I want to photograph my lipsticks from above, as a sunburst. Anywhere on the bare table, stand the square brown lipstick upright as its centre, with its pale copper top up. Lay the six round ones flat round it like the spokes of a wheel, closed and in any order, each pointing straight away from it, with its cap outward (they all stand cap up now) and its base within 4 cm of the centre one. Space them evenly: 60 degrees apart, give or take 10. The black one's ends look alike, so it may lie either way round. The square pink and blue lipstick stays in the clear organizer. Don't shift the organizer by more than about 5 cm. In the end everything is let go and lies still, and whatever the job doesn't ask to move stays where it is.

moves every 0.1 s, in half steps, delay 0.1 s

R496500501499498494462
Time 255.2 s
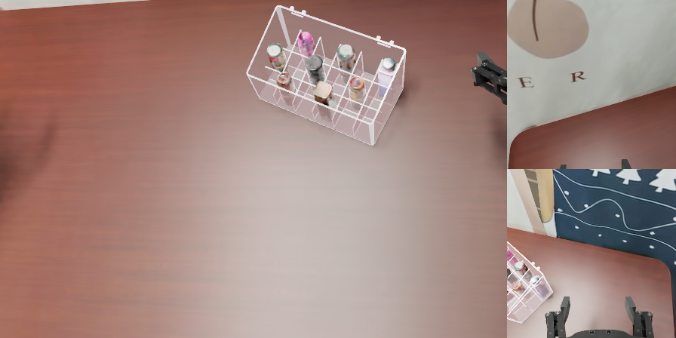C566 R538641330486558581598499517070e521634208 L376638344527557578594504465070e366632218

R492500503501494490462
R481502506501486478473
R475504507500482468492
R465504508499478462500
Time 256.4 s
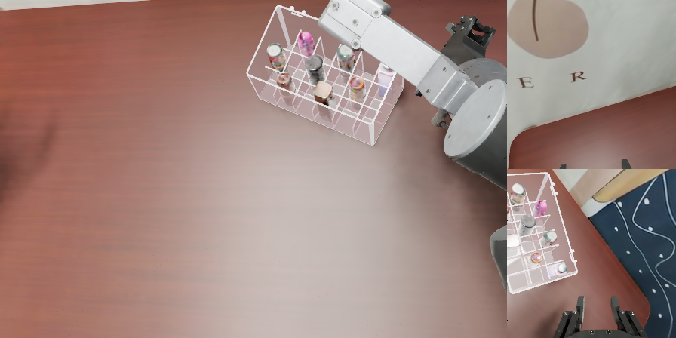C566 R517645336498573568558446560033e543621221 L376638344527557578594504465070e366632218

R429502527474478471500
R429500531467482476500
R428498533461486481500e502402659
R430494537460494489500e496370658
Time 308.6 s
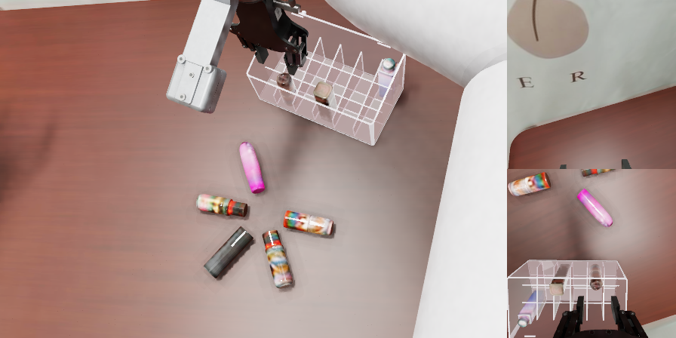C566 R474654342500600500413500549034e519560283 L376638344527557578594504465070e366632218

R502546498
R501550496
R501542496
R501534496e486506504
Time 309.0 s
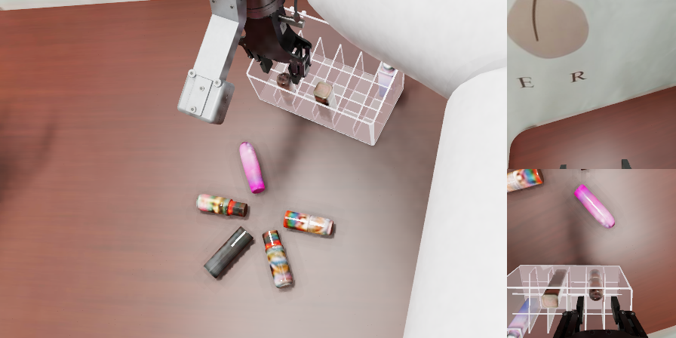C566 R474662342500600500413500549034e517563284 L376638344527557578594504465070e366632218

R500522498500500500494e486498504
R502512500500500498494
R502504502500500500484
R500502500500500500487
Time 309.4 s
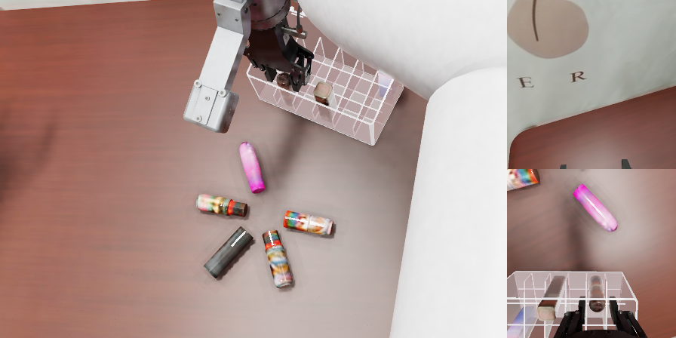C566 R474665342500600500413500549025e516563284 L376638344527557578594504465070e366632218

R502502498500500500491
R502502498500500500495
R502496498500500500495
R502490500
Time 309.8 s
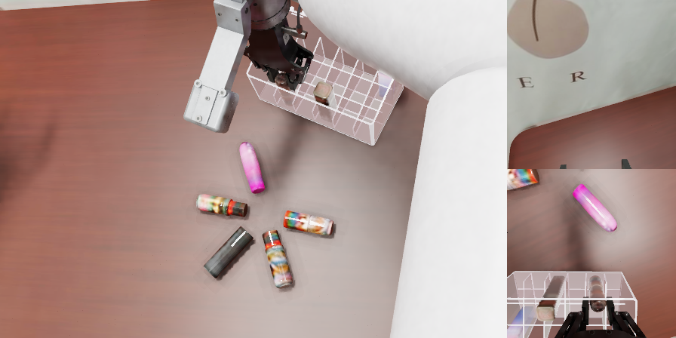C566 R474665342500600500413500549021e516563284 L376638344527557578594504465070e366632218

R502478500500500498506
R500468502
R498458502
R498454502
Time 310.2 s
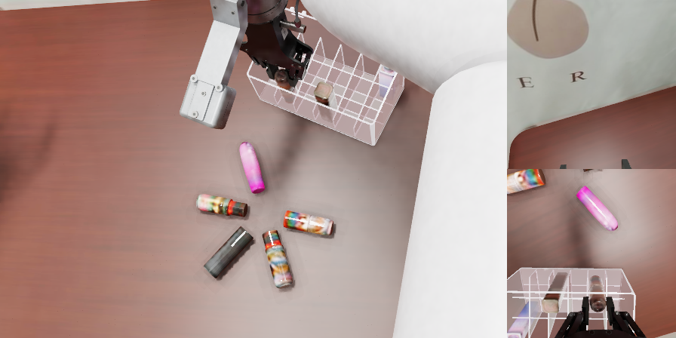C566 R474660341501600500413501549021e516560284 L376638344527557578594504465070e366632218

R498448502e503458496
R499442504e501454494
R501442506
R499444504
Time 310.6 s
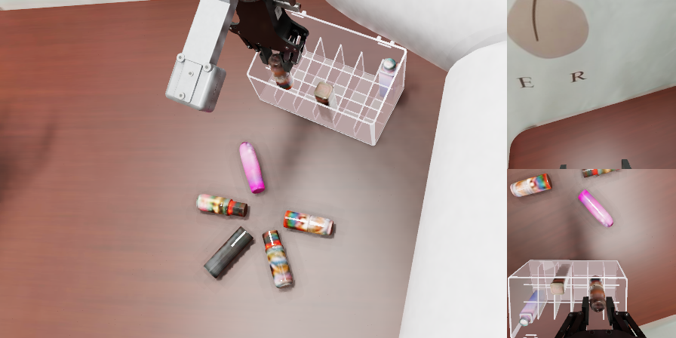C566 R474651341501600500413501549021e517554283 L376638344527557578594504465070e366632218

R498458502
R498468502
R500484500e496478497
R498492500e494482497
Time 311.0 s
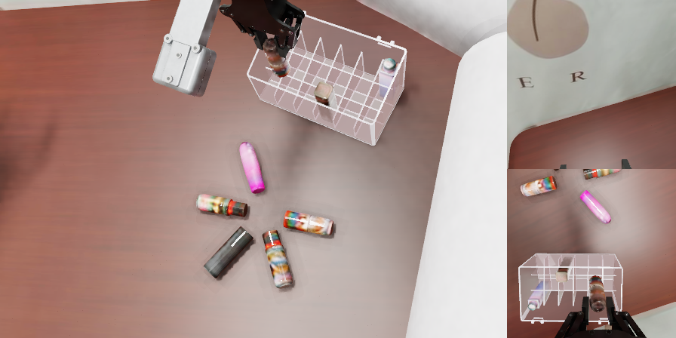C566 R474644341500600500413500549021e518550282 L376638344527557578594504465070e366632218

R502496502
hold
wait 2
R496496486498502502500
R496492472495504505500
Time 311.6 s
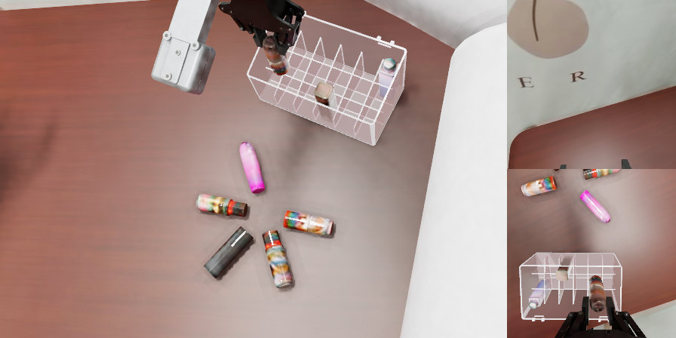C566 R474644341500600499413501549021e519547281 L376638344527557578594504465070e366632218

R496488440487510510500
R497484412484514514500
R496490390480516517500
R493498380478518519500
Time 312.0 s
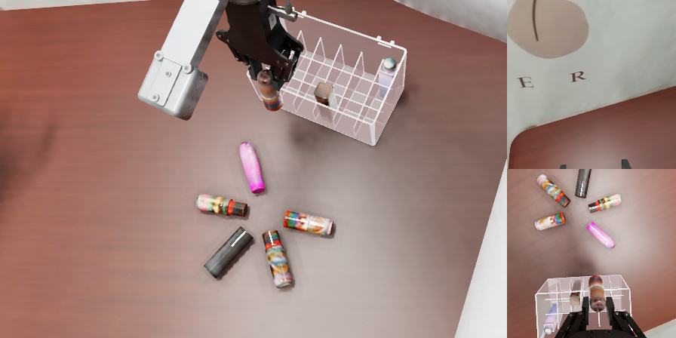C566 R472642324491599489418499557021e527546278 L376638344527557578594504465070e366632218

R495538396476520519500
R498574418476520519500
R502596449476518515500
R503598475477514513500
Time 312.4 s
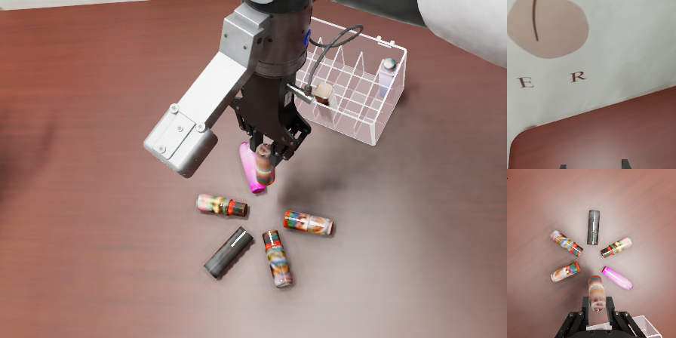C566 R471653308476594475426499568021e535551275 L376638344527557578594504465070e366632218

R503578494487508508500
R501558496494504503500
R500532498
R502520498
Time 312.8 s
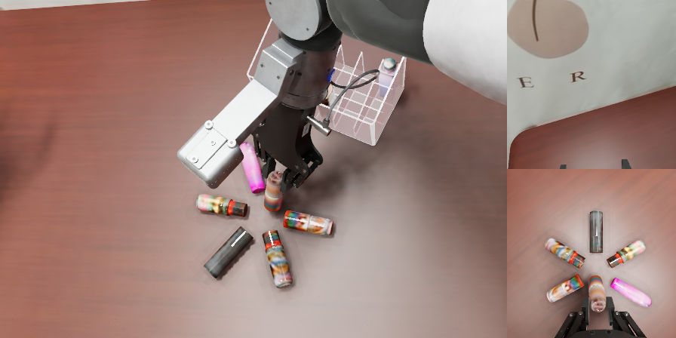C566 R471665307471591471429500570021e535559277 L376638344527557578594504465070e366632218

R507514505505500495500
R514512512509500491500
R516514516512500486500e504504498
R523520521516500482500e504508498
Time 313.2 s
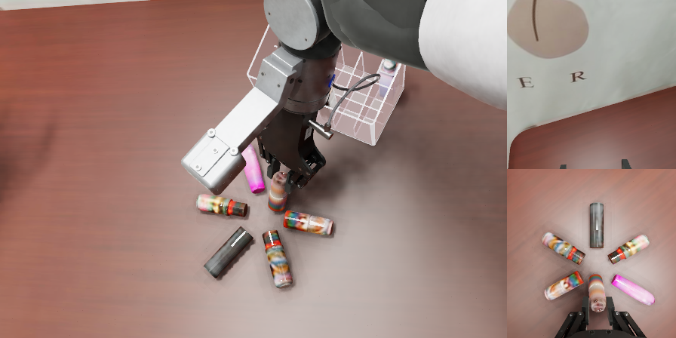C566 R474667310477595477429500570021e534560277 L376638344527557578594504465070e366632218

R518526516516500484500
R516532512516500484500
R515534508514500484500
R513532504514498484500
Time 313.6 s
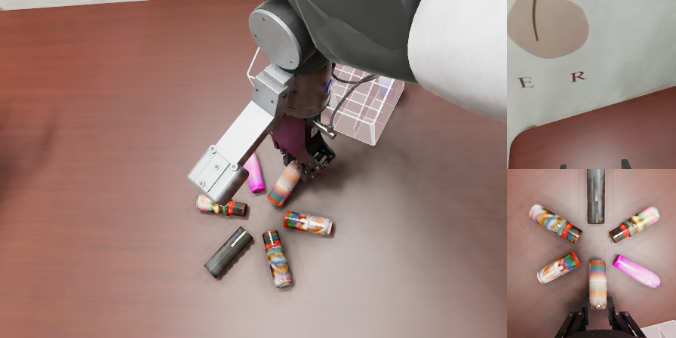C566 R477672314488599489430499571021e534561277 L376638344527557578594504465070e366632218

R508526501510498487500e498516502
R506520497507498491500e502520500
R499512496502502498514
R499506496500502500514
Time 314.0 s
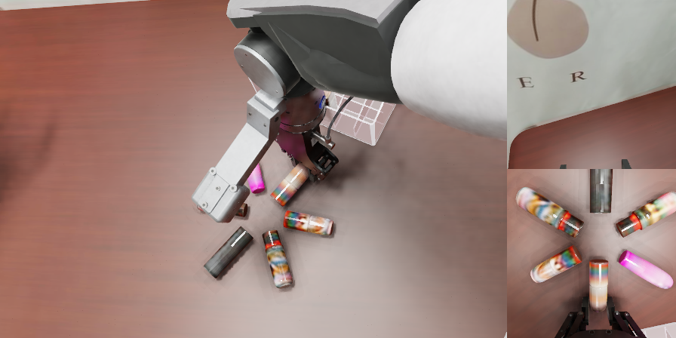C566 R479676314495600495429500570024e533562278 L376638344527557578594504465070e366632218

R500502500500500500510
hold
hold
hold
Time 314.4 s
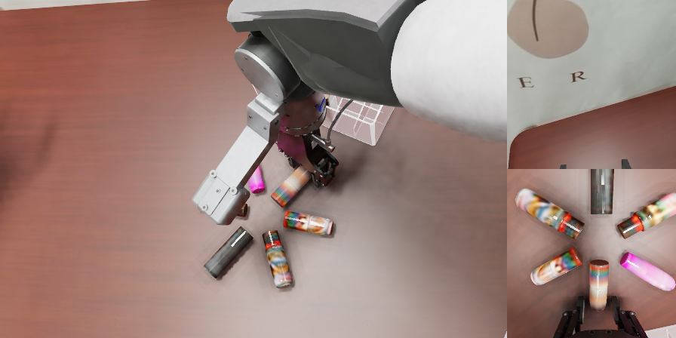C566 R479677314495600495429500570033e533562278 L376638344527557578594504465070e366632218

R500484500
R500468500
R501428506504490498500
R501398508506482497500
R512394547508476497500e512452486
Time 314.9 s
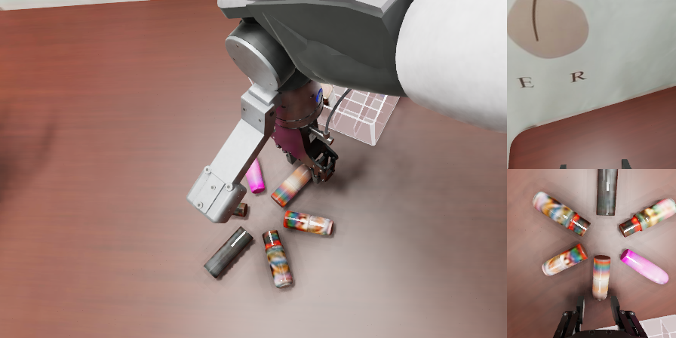C566 R479665314497600495425501566033e534557277 L376638344527557578594504465070e366632218

R528408577508474497500e499466494
R534448592508480497500
R531478589508482497500
R522498560504488498500
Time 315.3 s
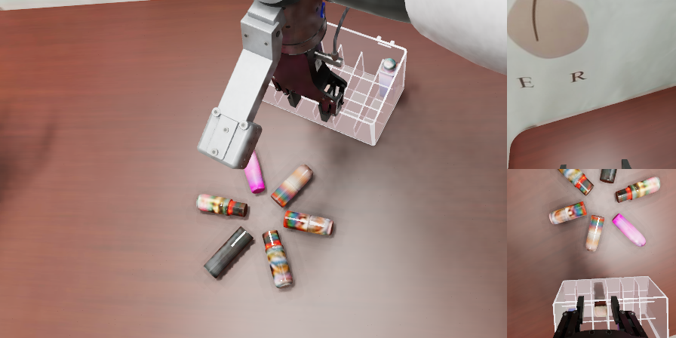C566 R485653330499600500414500552033e534552276 L376638344527557578594504465070e366632218

R515502536502494498500
R508502517
R505502505
hold
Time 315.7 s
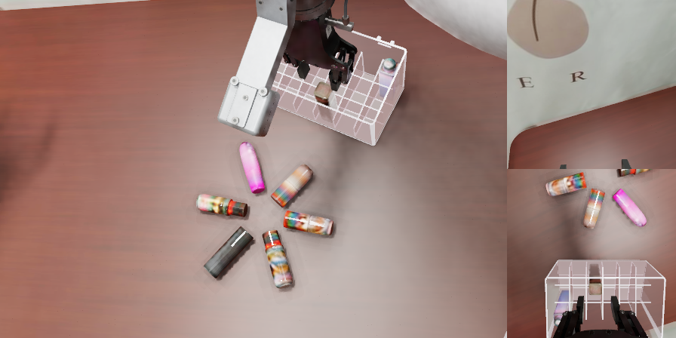C566 R486653335500600501413500549033e531553278 L376638344527557578594504465070e366632218

Re494492501
Re494492501
hold
hold
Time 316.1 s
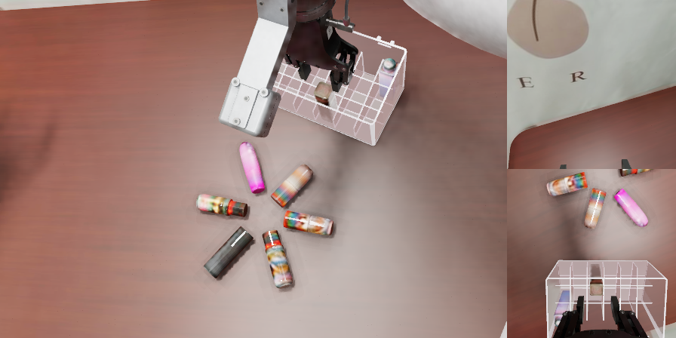C566 R487653334500600500413500549033e531553278 L376638344527557578594504465070e366632218

hold
R500512500
R500526500
R502536500
R502540498
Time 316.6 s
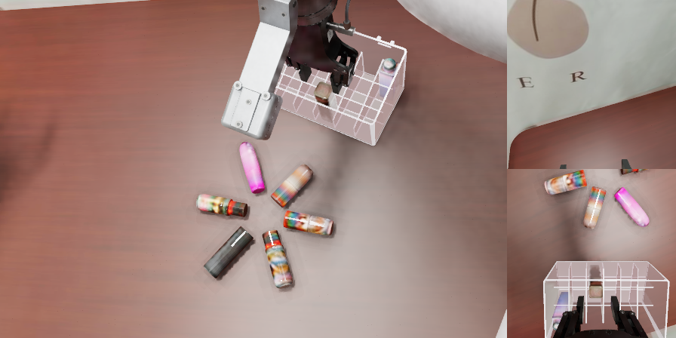C566 R487657335500600501413500549033e530554278 L376638344527557578594504465070e366632218

R502534498
R502528498
R500518500500498500493
R500512498500498500493
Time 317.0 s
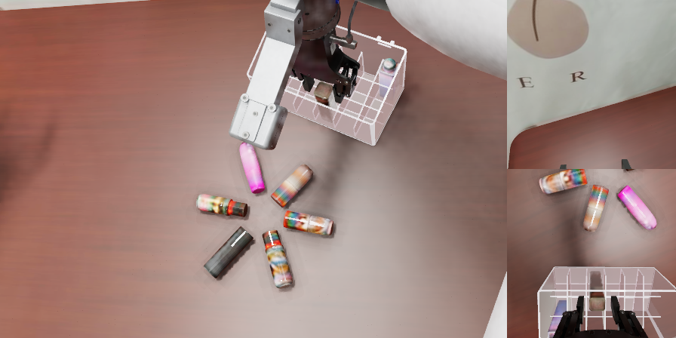C566 R487662335500600501413500549032e529557279 L376638344527557578594504465070e366632218

R500506498500500500483
R502504500498500500487
R502504500498500500491
R500502498
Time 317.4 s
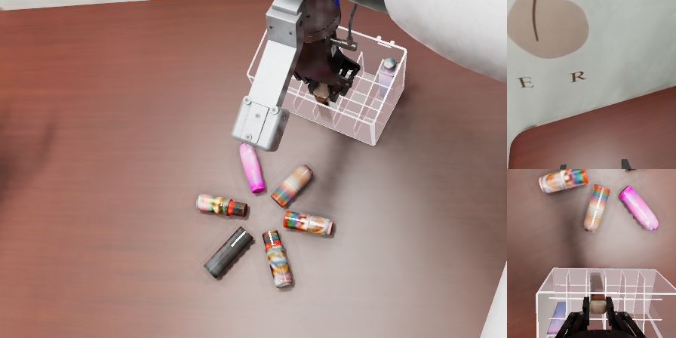C566 R487663335500600500412500548019e529557279 L376638344527557578594504465070e366632218

R500496498
R500490498
R500478500500500500506
R500470502
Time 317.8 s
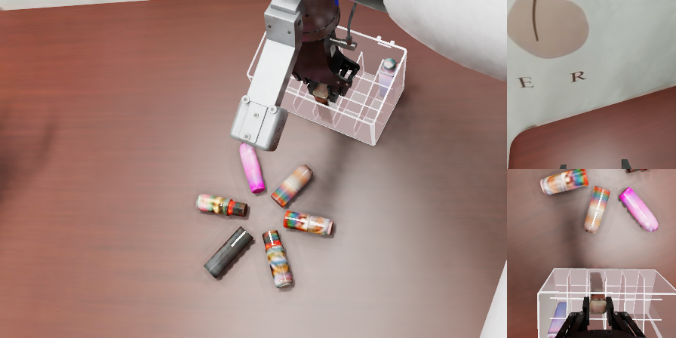C566 R487661334501600500412501548019e529556279 L376638344527557578594504465070e366632218

R501460504
R500454502
R500446502
R499442504
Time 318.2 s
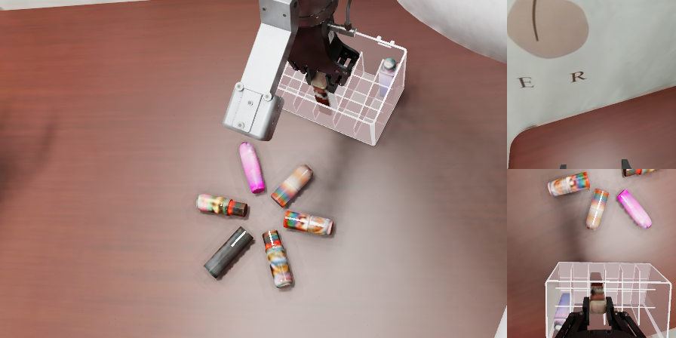C566 R487653334501600499412501548019e530552278 L376638344527557578594504465070e366632218

R499442504
R499446504
R501458504
R501468504e491466495
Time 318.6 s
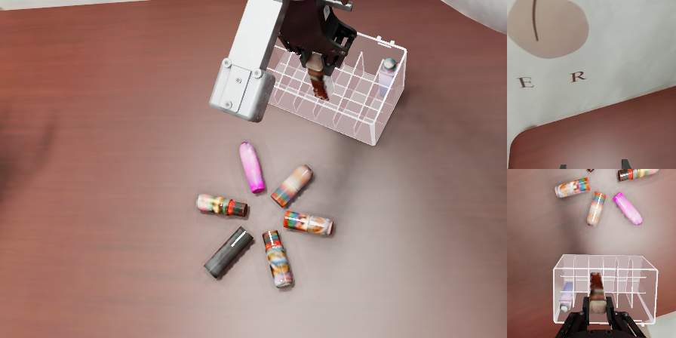C566 R487643334501600500412501548019e531547276 L376638344527557578594504465070e366632218

R500482502e490474497
R502492504
hold
hold
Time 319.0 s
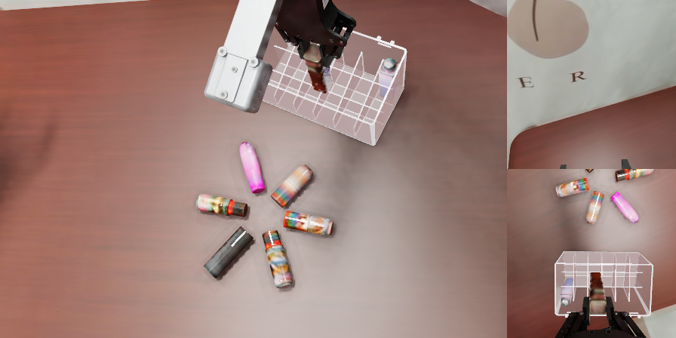C566 R487641334500600500412500548019e531544275 L376638344527557578594504465070e366632218

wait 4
R490496487
R483492474
R462488440
R445484414
R428490392
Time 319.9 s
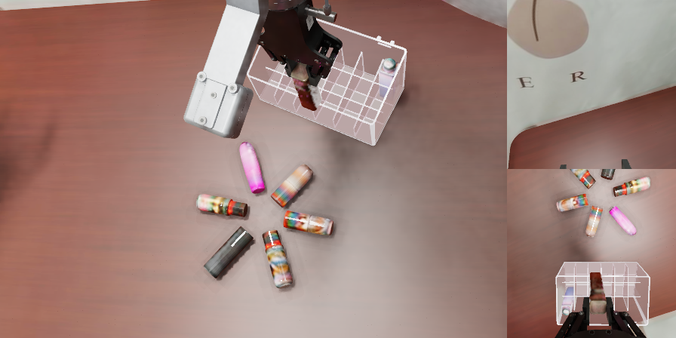C566 R480640324501600500413501549019e531541274 L376638344527557578594504465070e366632218

R425496385
R432534394
R440568409
R466596440
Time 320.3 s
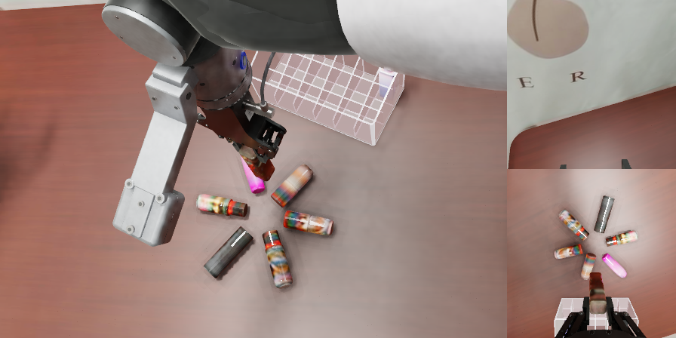C566 R468643306500600501413499549019e530539274 L376638344527557578594504465070e366632218

R488604469
R500584488
R503560492e500552514
R501534496e507540507
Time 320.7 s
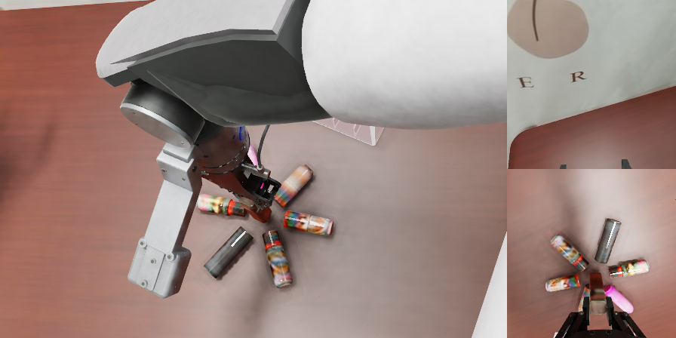C566 R465660301500600501412500548019e526547278 L376638344527557578594504465070e366632218

R499520494
R498508498
R498504500
R500504500500502500520
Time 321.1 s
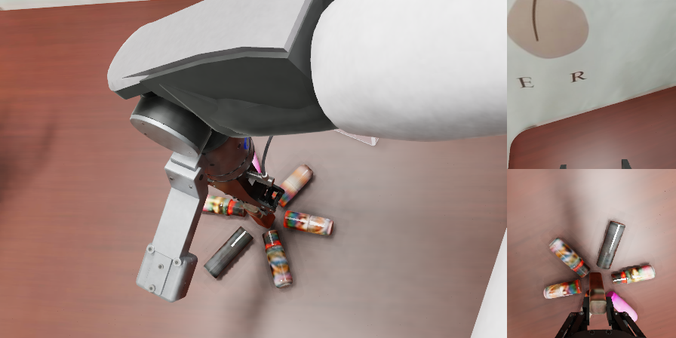C566 R465663300500600500412500548019e527551279 L376638344527557578594504465070e366632218

R500504500500502500520
R500502500500500500514
Re506510499
Re506510499
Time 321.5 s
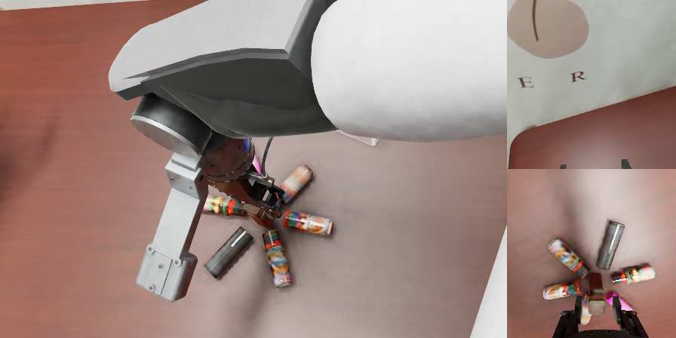C566 R465664301501600500412500548037e527551279 L376638344527557578594504465070e366632218

hold
hold
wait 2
R500484502
R500470500
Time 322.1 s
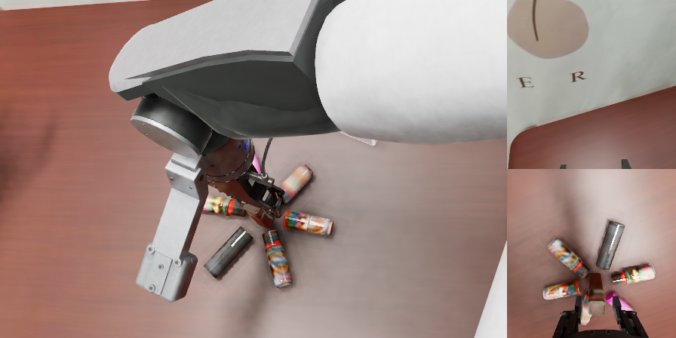C566 R465663300501600500413501549037e528551279 L376638344527557578594504465070e366632218

R507440507500516500500
R516418512500530500500
R545424539504540501500
R570440556504544501500
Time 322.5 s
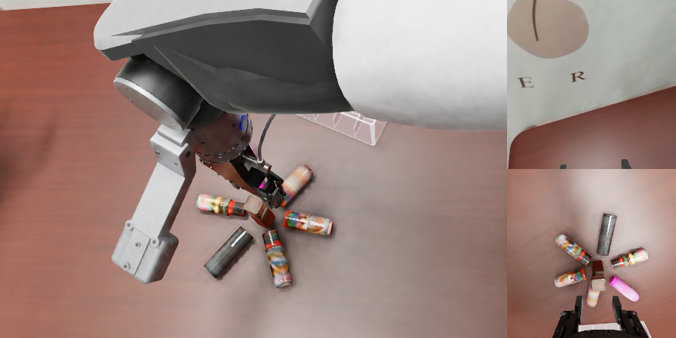C566 R469650303500600500423501564037e533547275 L376638344527557578594504465070e366632218

R574464555502540500500
R565478548500534500500
R546490530500522500500
R531496520502514500500
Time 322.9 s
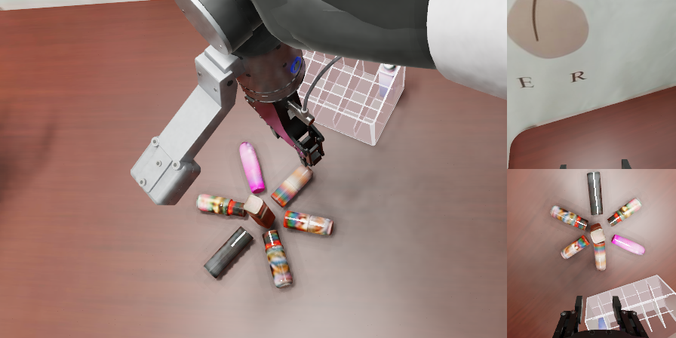C566 R481645312500600500440500580037e540544271 L376638344527557578594504465070e366632218

R513500508500506500500
R506500503e496490501
Re494490501
hold
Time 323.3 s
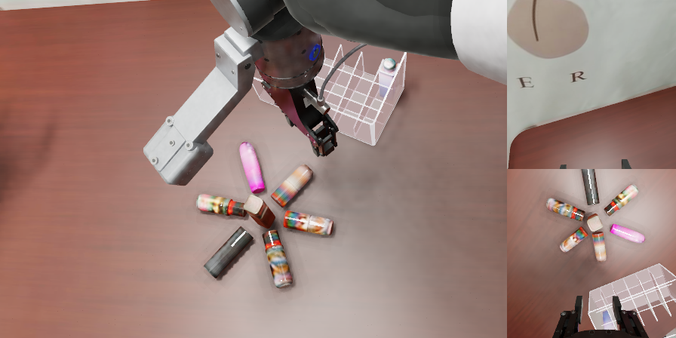C566 R483645313500600500443500582037e541544270 L376638344527557578594504465070e366632218

hold
hold
hold
hold
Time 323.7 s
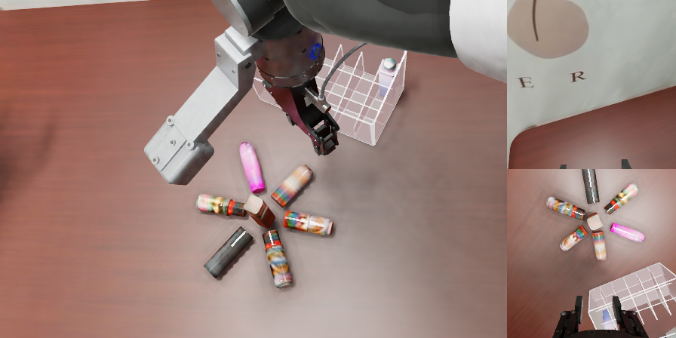C566 R483645313500600500442500582037e541543270 L376638344527557578594504465070e366632218

hold
hold
hold
hold
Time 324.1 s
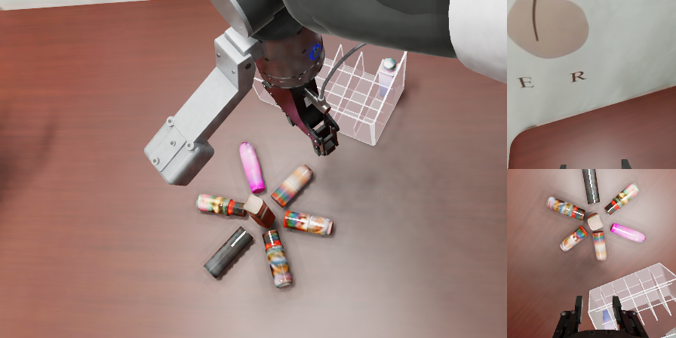C566 R483645313500600500442500582037e540543270 L376638344527557578594504465070e366632218

hold
hold
hold
hold
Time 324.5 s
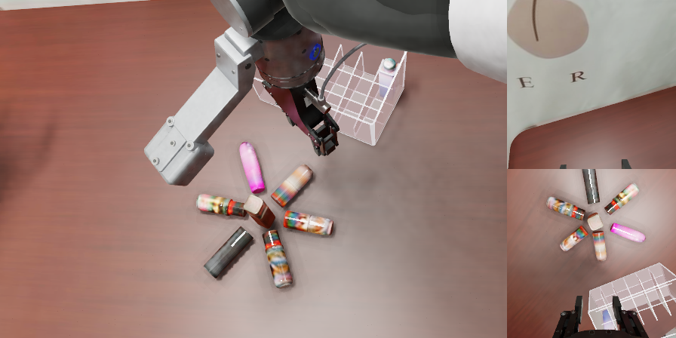C566 R483645313500600500442500582037e540543270 L376638344527557578594504465070e366632218

done
